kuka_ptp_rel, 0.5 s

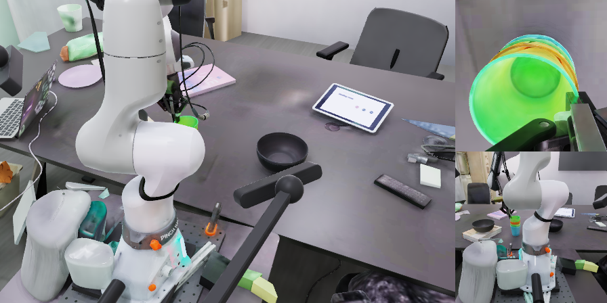R joints 13 11 8 -134 -14 139 38, 470 159 152, -2 -14 -99, 11 98 -15, 3. Camera -571 -378 899, 75 26 -61, 33 -95 0

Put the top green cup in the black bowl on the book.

PTP_REL {A1 2.30, A2 -5.10, A3 1.05, A4 5.33, A5 2.92, A6 -10.39, A7 0.26}
GRIP(0.3)
